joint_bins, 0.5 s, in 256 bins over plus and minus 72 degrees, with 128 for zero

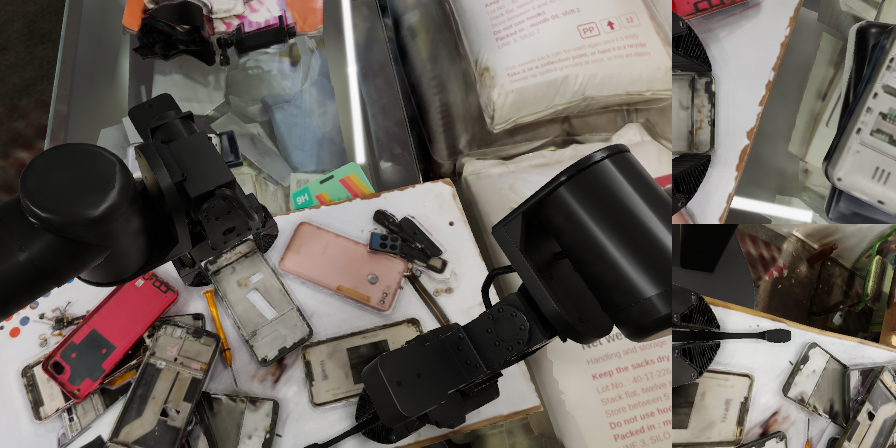R joints -63 -66 56 -160 -88 70 1, 185 -56 18, 0 54 -84, 100 0 0, 9. L joints -96 27 -98 -98 174 10 82, 437 18 6, 7 1 -100, 14 -99 0, 73. Camera 148 6 621, 41 -19 -89, -43 -90 0

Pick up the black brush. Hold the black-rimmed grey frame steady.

109 137 135 141 64 129 68 0 128 128 128 128 128 128 128 152
